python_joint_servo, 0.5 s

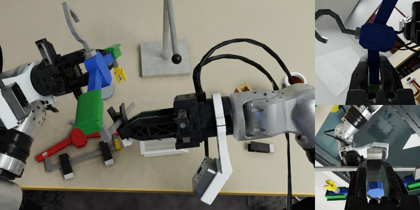R joints -68 -54 34 -3 -42 -59 -1, 235 34 286, -5 98 -18, -67 10 73, 18. L joints -60 42 -43 37 -80 -51 -75, 314 70 323, -4 -87 49, -68 -34 -66, 14. Camera 68 -2 670, 46 0 -89, 0 -100 0
right.servo_j([-1.191, -0.949, 0.602, -0.057, -0.726, -1.031, -0.024])
right.gripper.move(0.018)
left.servo_j([-1.049, 0.737, -0.742, 0.648, -1.392, -0.893, -1.304])
left.gripper.move(0.014)

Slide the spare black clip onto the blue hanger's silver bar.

right.servo_j([-1.217, -0.982, 0.610, -0.115, -0.613, -0.990, 0.056])
right.gripper.move(0.000)
left.servo_j([-1.049, 0.737, -0.742, 0.648, -1.392, -0.893, -1.306])
left.gripper.move(0.000)
